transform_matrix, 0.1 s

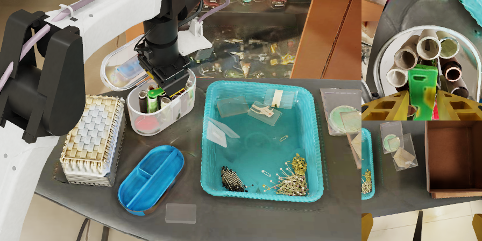R 275 -352 305, 48 1 -88, -1 -100 -1, 94. L 446 138 73, 9 0 -100, -67 -74 -6, 25. Camera -124 -1 709, 60 12 -79, 18 -98 0
right matrix: 0.880 -0.008 0.475 0.275 -0.013 -1.000 0.006 -0.352 0.475 -0.011 -0.880 0.305; gripper: 0.094
left matrix: 0.735 -0.673 0.087 0.446 -0.675 -0.738 -0.005 0.138 0.067 -0.055 -0.996 0.073; gripper: 0.025

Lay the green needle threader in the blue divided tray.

right matrix: 0.880 -0.009 0.476 0.275 -0.013 -1.000 0.006 -0.352 0.476 -0.011 -0.880 0.305
left gripper: 0.017
